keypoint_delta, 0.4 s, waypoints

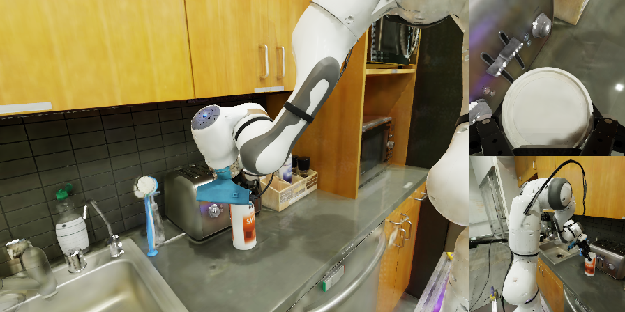R -1 333 700, 20 82 53, 94 0 -34, 77. Camera 485, -2 26 96, 100 7 0

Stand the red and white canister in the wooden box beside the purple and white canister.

R538427527537500487462500514
